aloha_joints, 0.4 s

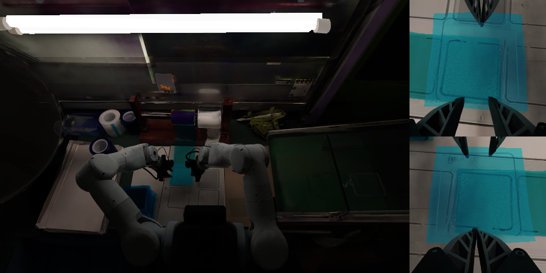R joints -156 97 116 -84 105 3 23, 401 88 74, -2 41 -91, 100 2 -1, 0. L joints 151 50 -108 -94 -62 1 -34, 401 216 79, 1 -35 -94, -100 -3 0, 30. Camera -100 -18 1278, 53 3 -85, 3 -100 -2
[2.629, 0.866, -1.890, -1.646, -1.078, 0.025, -0.593, 0.38, -2.727, 1.701, 2.020, -1.466, 1.825, 0.055, 0.395, 0.00]

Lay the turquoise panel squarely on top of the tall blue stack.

[2.383, 0.777, -1.818, -1.764, -1.061, 0.055, -0.712, 0.37, -2.559, 1.668, 2.113, -1.582, 1.883, 0.091, 0.412, 0.00]
